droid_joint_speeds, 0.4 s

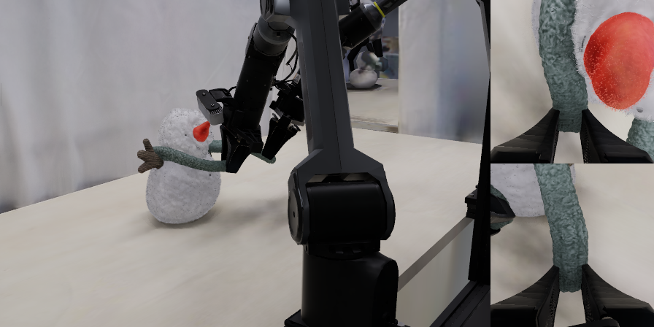R joints 27 106 -64 18 26 -16, 376 -82 110, 35 32 -88, 50 -86 -12, 19. L joints -45 123 -96 18 57 -113, 389 21 105, 32 5 -95, 83 -50 25, 19. Camera -272 784 370, 61 -75 -26, -77 -63 0

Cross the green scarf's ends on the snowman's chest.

[0.00, 0.00, 0.00, 0.00, 0.00, 0.00, 1.00, 0.00, 0.00, 0.00, 0.00, 0.00, 0.00, 0.60]
